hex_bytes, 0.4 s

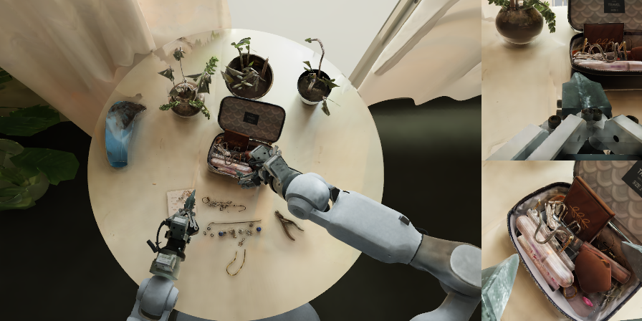R 19 1237 257, -44 78 44, 71 1 70, 88. L -131 1255 169, 26 27 93, 96 1 -27, 0. Camera 1353, 0 98 20, 100 0 0

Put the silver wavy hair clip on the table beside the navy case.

8FD7B589B86D76776F000800800800800800800FFF
